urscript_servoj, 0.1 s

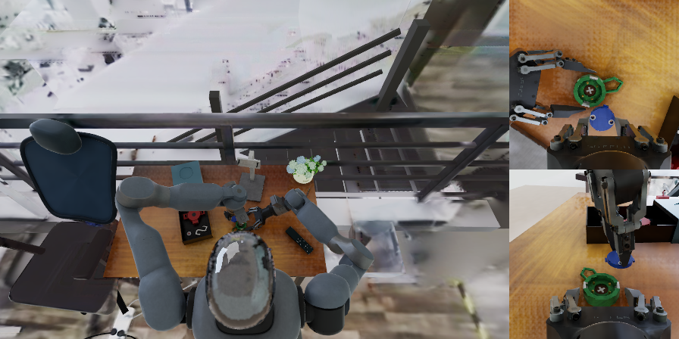R joints -23 58 -23 76 20 0 -68, 414 39 11, -20 84 -50, 97 22 -1, 65. L joints -40 -64 89 -105 2 17 66, 431 77 56, 15 9 -98, -46 89 1, 37. Camera -94 -32 1268, 55 1 -84, -1 -100 -1
servoj([-0.4088, 1.0174, -0.4095, 1.3214, 0.3427, -0.0057, -1.1824]) # right
rq_move(94) # right
servoj([-0.7006, -1.1091, 1.5570, -1.8277, 0.0272, 0.2930, 1.1551]) # left
rq_move(163) # left

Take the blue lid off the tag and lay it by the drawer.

servoj([-0.3989, 1.0116, -0.4288, 1.3214, 0.3582, -0.0019, -1.1719]) # right
rq_move(93) # right
servoj([-0.7057, -1.0449, 1.5776, -1.7898, 0.0478, 0.2235, 1.1307]) # left
rq_move(255) # left
